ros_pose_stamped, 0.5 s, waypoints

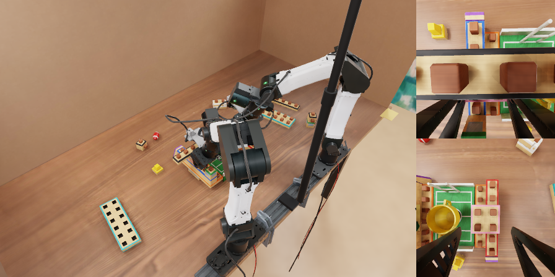R 295 -73 122, 41 0 -91, 0 -100 0, 83. L 295 121 82, 40 -1 -91, -2 -100 0, 63. Camera -251 601 912, 52 -48 -70, -68 -73 0
right_pose: {position: {x: 0.2947, y: -0.0726, z: 0.1224}, orientation: {x: 0.977, y: -0.002, z: 0.212, w: 0.001}}
right_gripper: {position: 0.0829}
left_pose: {position: {x: 0.2952, y: 0.1211, z: 0.0816}, orientation: {x: 0.978, y: -0.007, z: 0.207, w: 0.002}}
left_gripper: {position: 0.0628}

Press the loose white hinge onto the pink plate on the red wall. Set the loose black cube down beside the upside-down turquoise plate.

right_pose: {position: {x: 0.3679, y: -0.0909, z: 0.1190}, orientation: {x: 0.975, y: -0.097, z: 0.198, w: 0.030}}
right_gripper: {position: 0.0834}
left_pose: {position: {x: 0.2966, y: 0.1201, z: 0.0869}, orientation: {x: 0.977, y: -0.004, z: 0.212, w: 0.006}}
left_gripper: {position: 0.0839}
